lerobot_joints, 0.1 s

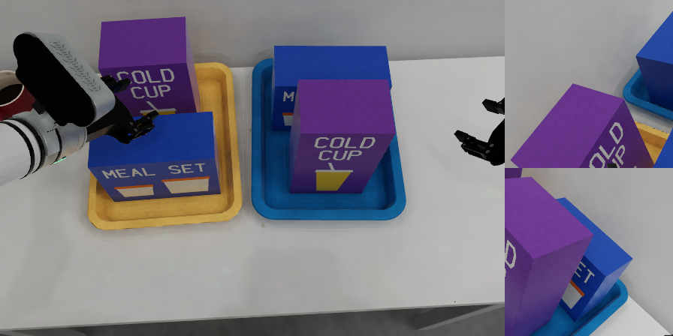R joints 21 37 32 110 -30 -9 -92, 401 -313 221, 70 27 -66, 61 -71 36, 50. L joints -18 -104 -92 -109 139 -70 35, 457 161 238, 65 -38 -66, -71 -61 -36, 51. Camera 98 24 772, 42 -3 -91, -7 -100 0
{"right_j1.pos": 20.5, "right_j2.pos": 37.4, "right_j3.pos": 31.9, "right_j4.pos": 110.4, "right_j5.pos": -29.7, "right_j6.pos": -8.6, "right_j7.pos": -92.3, "right_grip.pos": 81, "left_j1.pos": -18.0, "left_j2.pos": -104.3, "left_j3.pos": -92.2, "left_j4.pos": -108.9, "left_j5.pos": 138.5, "left_j6.pos": -70.3, "left_j7.pos": 35.2, "left_grip.pos": 82}

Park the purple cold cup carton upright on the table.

{"right_j1.pos": 39.8, "right_j2.pos": 32.0, "right_j3.pos": 19.4, "right_j4.pos": 102.8, "right_j5.pos": -24.5, "right_j6.pos": 5.6, "right_j7.pos": -89.6, "right_grip.pos": 81, "left_j1.pos": -27.6, "left_j2.pos": -101.2, "left_j3.pos": -91.6, "left_j4.pos": -103.4, "left_j5.pos": 133.3, "left_j6.pos": -75.1, "left_j7.pos": 36.6, "left_grip.pos": 80}
